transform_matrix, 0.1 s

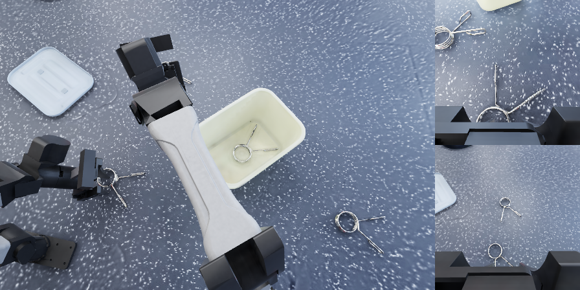R 408 1 215, 63 29 -72, 43 -90 2, 45. L 202 183 19, 20 -60 -77, -95 -32 0, 46. Camera 129 -183 717, 36 8 -93, 20 -98 -1
right matrix: 0.640 0.433 0.634 0.408 0.321 -0.901 0.292 0.001 0.698 0.017 -0.716 0.215; gripper: 0.045
left matrix: 0.249 -0.947 0.203 0.202 -0.734 -0.321 -0.599 0.183 0.632 0.000 -0.775 0.019; gripper: 0.046

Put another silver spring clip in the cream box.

right matrix: 0.609 0.627 0.485 0.405 0.492 -0.779 0.389 0.065 0.622 0.002 -0.783 0.149
left matrix: 0.249 -0.947 0.202 0.202 -0.734 -0.321 -0.599 0.183 0.632 0.000 -0.775 0.019; gripper: 0.045
